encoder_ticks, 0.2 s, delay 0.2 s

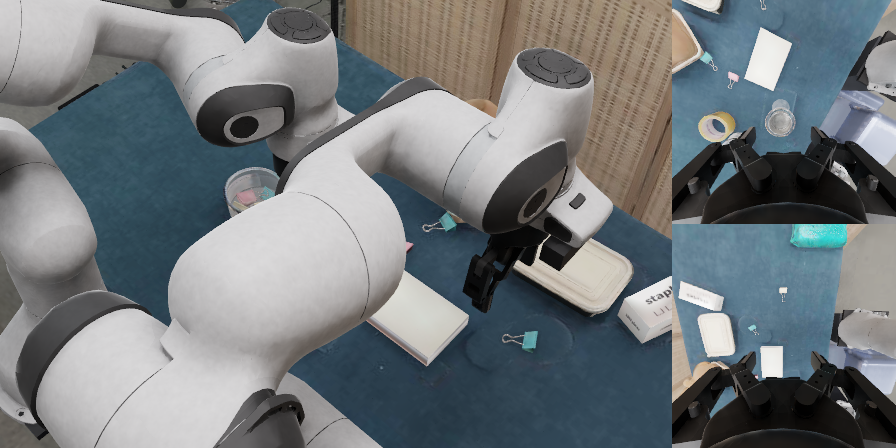R joints 1 -40 1 -153 0 112 45, 330 -244 304, -2 -2 -100, -100 -3 2, 85. L joints -11 -34 -26 -158 -19 124 -2, 274 39 228, -3 -1 -100, -91 -42 3, 85. Camera -255 -526 1178, 45 43 -78, 69 -72 0
2058,1591,2059,309,2044,3318,2558,85,1920,1659,1752,251,1831,3459,2023,85

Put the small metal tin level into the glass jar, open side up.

2058,1591,2059,309,2044,3318,2558,85,1932,1592,1768,289,1852,3368,2025,85
